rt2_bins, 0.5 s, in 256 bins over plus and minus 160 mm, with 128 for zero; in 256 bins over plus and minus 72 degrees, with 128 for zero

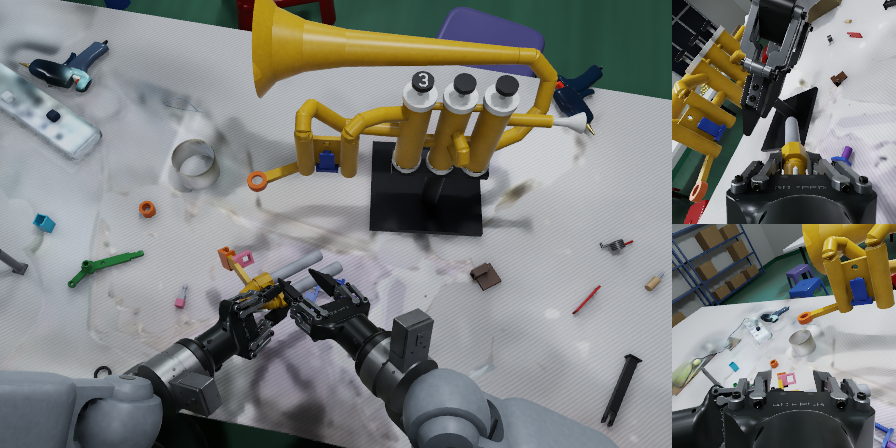R 353 170 261, 56 72 -41, 59 -69 -42, 50. L 346 187 200, 77 -48 -42, -61 -37 -70, 28. Camera 95 58 1046, 41 9 -91, 21 -98 0

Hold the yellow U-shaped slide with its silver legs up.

0 135 137 134 110 129 127 126 117 113 132 153 108 109 255
